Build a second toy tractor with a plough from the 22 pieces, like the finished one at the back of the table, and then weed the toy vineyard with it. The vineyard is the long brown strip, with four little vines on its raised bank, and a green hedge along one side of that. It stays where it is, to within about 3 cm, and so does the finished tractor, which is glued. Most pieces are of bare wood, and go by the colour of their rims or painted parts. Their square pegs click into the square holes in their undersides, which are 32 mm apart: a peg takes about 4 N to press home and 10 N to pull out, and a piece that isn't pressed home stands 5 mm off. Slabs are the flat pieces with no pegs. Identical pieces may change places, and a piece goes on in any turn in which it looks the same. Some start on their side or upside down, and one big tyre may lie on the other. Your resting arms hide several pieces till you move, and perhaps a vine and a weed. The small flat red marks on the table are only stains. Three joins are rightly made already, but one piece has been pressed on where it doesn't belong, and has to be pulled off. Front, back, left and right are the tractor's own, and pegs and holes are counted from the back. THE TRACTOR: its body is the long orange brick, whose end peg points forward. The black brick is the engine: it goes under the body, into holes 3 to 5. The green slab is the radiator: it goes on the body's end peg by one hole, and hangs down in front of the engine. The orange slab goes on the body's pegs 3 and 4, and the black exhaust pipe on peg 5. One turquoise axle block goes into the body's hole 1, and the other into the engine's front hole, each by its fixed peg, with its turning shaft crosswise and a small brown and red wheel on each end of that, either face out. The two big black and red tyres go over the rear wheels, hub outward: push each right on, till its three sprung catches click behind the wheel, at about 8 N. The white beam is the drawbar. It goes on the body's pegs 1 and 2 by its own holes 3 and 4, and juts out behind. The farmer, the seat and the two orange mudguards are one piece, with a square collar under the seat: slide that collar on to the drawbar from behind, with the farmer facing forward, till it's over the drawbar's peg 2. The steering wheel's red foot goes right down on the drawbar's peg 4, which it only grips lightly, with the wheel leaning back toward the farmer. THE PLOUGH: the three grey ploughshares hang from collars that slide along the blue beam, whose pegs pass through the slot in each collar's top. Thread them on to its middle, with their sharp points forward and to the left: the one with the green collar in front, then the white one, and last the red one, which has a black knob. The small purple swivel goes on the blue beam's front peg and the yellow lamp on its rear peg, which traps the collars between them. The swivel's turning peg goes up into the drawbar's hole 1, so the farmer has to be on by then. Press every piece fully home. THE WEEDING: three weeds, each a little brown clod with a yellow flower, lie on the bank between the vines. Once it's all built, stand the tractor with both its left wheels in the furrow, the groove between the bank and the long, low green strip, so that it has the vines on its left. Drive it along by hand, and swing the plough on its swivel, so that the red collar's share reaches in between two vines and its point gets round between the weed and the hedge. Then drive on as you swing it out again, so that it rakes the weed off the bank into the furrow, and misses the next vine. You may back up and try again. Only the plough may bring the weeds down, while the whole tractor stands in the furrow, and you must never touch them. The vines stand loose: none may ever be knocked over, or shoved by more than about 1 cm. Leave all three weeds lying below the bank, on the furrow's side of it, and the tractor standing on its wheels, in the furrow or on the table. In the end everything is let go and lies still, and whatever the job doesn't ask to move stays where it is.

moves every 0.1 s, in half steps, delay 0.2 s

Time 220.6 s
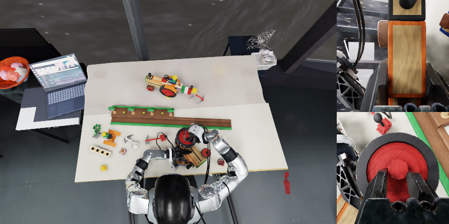C568 R521732307434573518542515590025e575699262 L529741286599511505489598485031e452729253

R510528483491504491490
R508520487493504493490
R507520490493502493490
R505514494495502496490 L500498500
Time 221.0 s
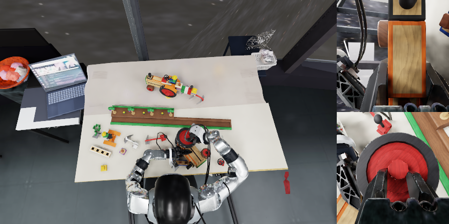C568 R521732307433572519542515589025e575700261 L529741286599512504489598486031e452729253

R504510495498502497490 L500500500
R503506498499502498490 L498502501
R502502499502502499490 L498504501
R500498503 L499506498
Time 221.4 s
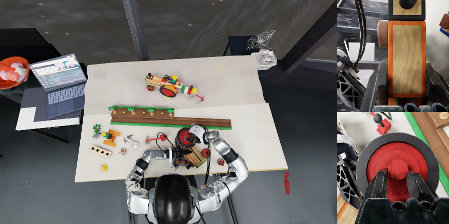C568 R521732307434572520542514589025e575700262 L529741286599511504490598486031e452729253

R500498503503500500490 L499508498
L499508498
L498510497
L499510496497502507490
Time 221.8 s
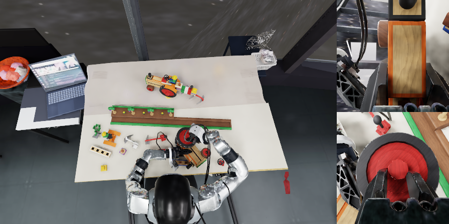C568 R521731307434572521542513590025e575700262 L529740286599509505491599487031e452729254

L499510496496502505490
L499508496
L500506497
L499506498
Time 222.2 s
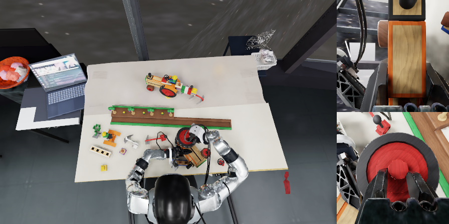C568 R521731307434572521542513590025e575700261 L529741286599511504490599486031e453729254

L499504498
L500504497
hold
hold
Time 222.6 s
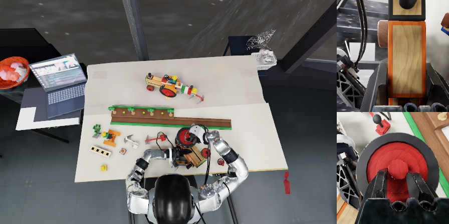C568 R521731307434572521542513590025e575700261 L529741286599510504490598486031e453729254

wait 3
R498500501499500498514 L500500500502500499490
R500504500497500500510 L499498498
R502506499496500498506
R504514495493500497500
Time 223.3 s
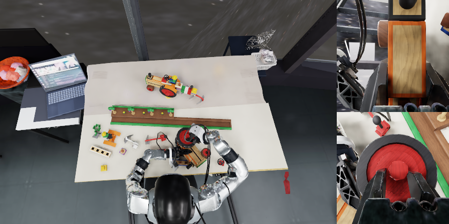C568 R521731308434572521542512590031e575700261 L529741286599511504490598486031e453729254

R515500489493500497500 L500476497
R527486486493500497500 L500458497
R533472484496500501500 L502442499
R528466484497500502500 L504428502503500490490
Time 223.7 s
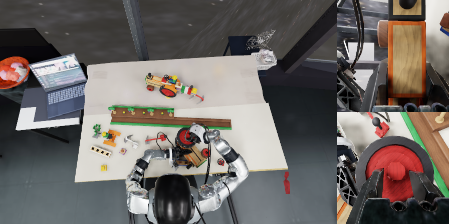C568 R523729308434572521542512590035e576699261 L529741286599513504488598485031e452729253

R519466486499500506500 L511430505503500488490
R513470488497500507500 L512442506503498488490
R509472491499500508500 L514450512502496489490
R508472494499502508500 L515446514502496489490
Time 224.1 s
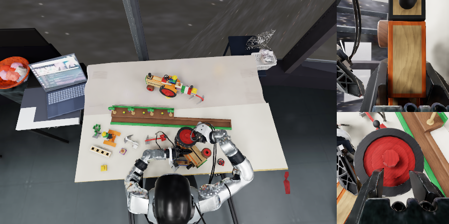C568 R528722307433570524543511590035e578694258 L529736286599515505485598484031e451729253

R509472499501502509500 L516448518499496491490
R507472500501504509500 L518448524499496491490
R506472501503504510500 L520448530494494492490
R504470502501504512500 L522450534491494491490
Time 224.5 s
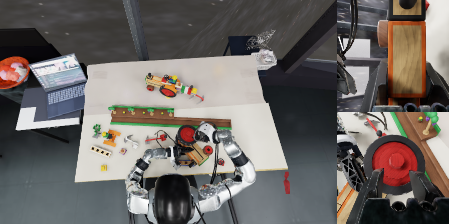C568 R528715308430566526542509590035e580692257 L531732288598516508486597481031e453729254

R501462509503506515500 L526454550482490496490
R499454513506508518500 L532454561476488500490
R495450516508508521500 L534460567469486505490
R493452517508508521500 L532468568466484507490
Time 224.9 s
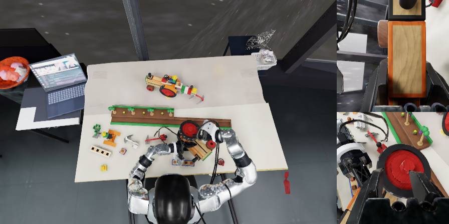C568 R528707309425559531543507590035e580692256 L535728295598518511485595472031e457727259

R491458519507508520500 L527476564465484510490
R493462517504508519500 L525478561465482513490
R493468515503508518500 L522480554468482514490
R493472515502508516500 L519482550468482514490
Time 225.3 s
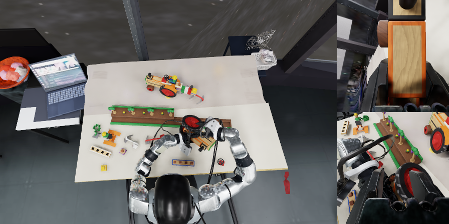C568 R527697313420546539546505589035e579692257 L540726306594531515481584450031e464723266

R493474515500508517500 L515484544469482515490
R493476515500508517500 L511486542470480517490
R495478514499508516500 L507486534473480517490
R494480512499508516500 L507486530473478517490
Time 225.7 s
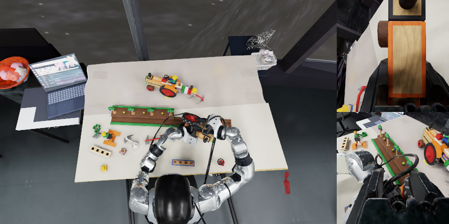C568 R526690316418535545550505587035e578693259 L543727313587546517478568430031e471717271

R495482511499506516500 L502484523473478517490
R494482509499506516500 L501484519473478517490
R497482510498506514500 L498486511473478517490
R496482508498506514500 L498488504474480519490
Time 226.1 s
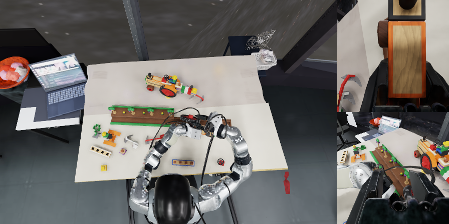C568 R525684319417525550553508584035e577695261 L543729317578560516480549415031e476711274

R499484508498506514500 L498490494474480519490
R497484507498504514500 L496492488472480520490
R499484506497504512500 L496496478471482518490
R498484504497504512500 L496498471471484521490
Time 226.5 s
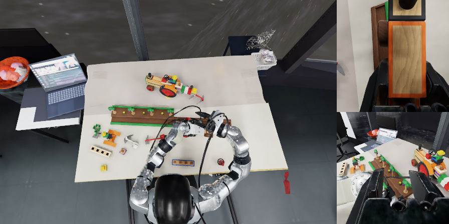C568 R525679321418516554556510582035e576696262 L542730316569572512487528405031e481706276

R498488501497504510500 L497500465474488519490
R500492500496502508500 L498500467481492514490
R499496498496500505500 L499498471487494512490
R498500497496500505500 L499492481491496509490e502480506
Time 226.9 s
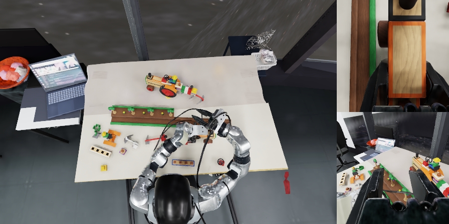C568 R526674322419508558559513580035e575696263 L542732309560580501494505400031e485703276

R496506498 L500496490497498507490e499482506
R496510498 L506498491
R493516497493496497500 L504500499504502502490
R493516497493496497500 L504500499
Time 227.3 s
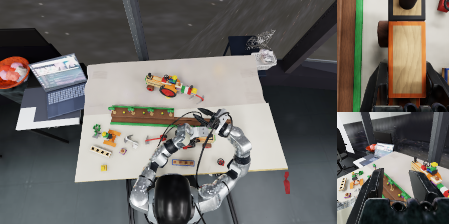C568 R527671322420504560560514579035e575696263 L541734305555583496497496400031e486702276

R494516499494498499500 L504502502504500502490
R494516499494498499500 L504500502
R494514499494498499500 L502494506
R496510498 L504490505
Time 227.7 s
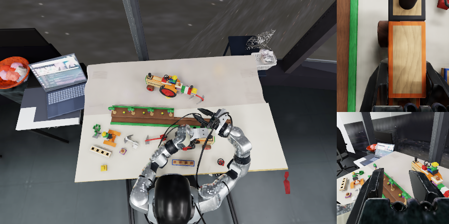C568 R526671322420504559559514579035e575696263 L541737304554584495498495400031e486703276

R497508500 L505488506506502498490
L503488508506502498490
L503488508506502498490
L504488505
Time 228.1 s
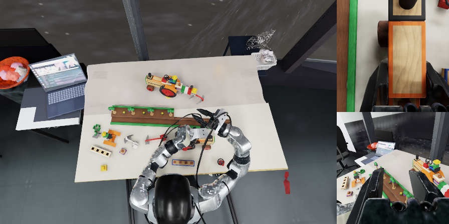C568 R526673322419506559559516579035e575697263 L541737304554584495498495400031e486703275

L504490505
L502492503
L501496502
L501498502
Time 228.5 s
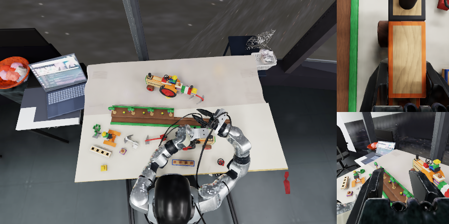C568 R526673322419506559559516579035e575697263 L541736304555584495497496400031e486703276

hold
hold
hold
hold
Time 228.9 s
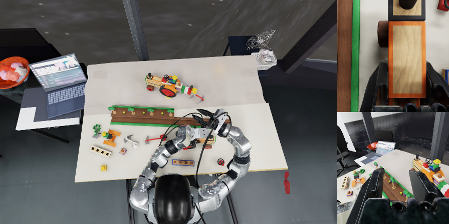C568 R526673322419506559559516579035e575697263 L541736304555584496497497400031e486702276

L498504501
L500508503
L501510502
L501512502
L500514500
L502516499
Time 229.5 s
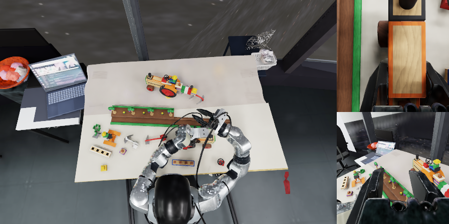C568 R526673322419506559559516579035e575697263 L541737305555584497497498400031e486702276

L500512497
L499508498
L498506497
L499506496
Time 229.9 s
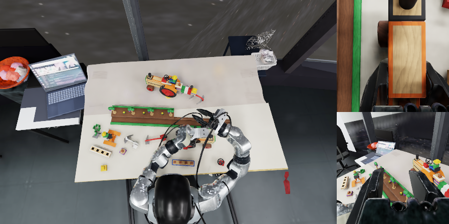C568 R526673322419506559559516579035e575697263 L541738305555584497497498400031e486703275

L499506496
L499506496
L500506497
L499506498
L497506500
L499506498
L499504498
L497504500
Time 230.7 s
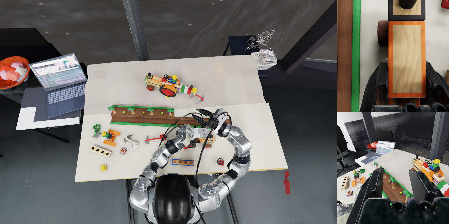C568 R526673322419506559559516579035e575697263 L542738305555583496496498400031e486703275

L498502501500500500517
L500500500500500500517
L502498499500500500512
hold
L498478501
